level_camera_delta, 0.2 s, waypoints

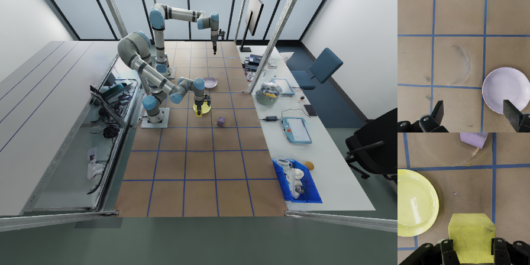R 6 870 731, 0 100 1, -1 1 -100, 48. L 170 712 1421, 10 99 10, 4 10 -99, 87. Camera 1009, 0 86 51, 100 0 0

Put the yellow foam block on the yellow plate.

R521510607499510500461
